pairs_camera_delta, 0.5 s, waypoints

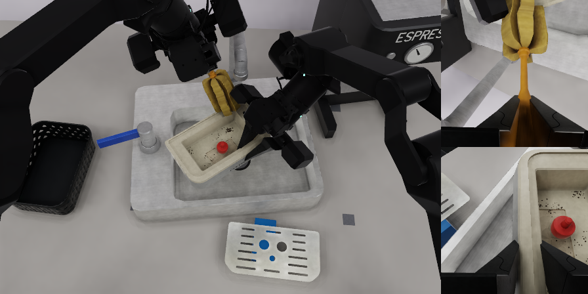R 49 8 704, -60 67 45, -57 -74 35, 21. L -37 -173 649, 26 8 96, -92 34 22, 12. Camera 710, 0 -52 -85

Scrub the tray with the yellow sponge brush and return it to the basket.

R: position x=-1 y=-1 z=-1 rotation rx=+0.2 ry=-0.4 rz=+0.1 grip=-21 | L: position x=-40 y=+25 z=-12 rotation rx=+0.0 ry=+0.4 rz=-0.2 grip=-12
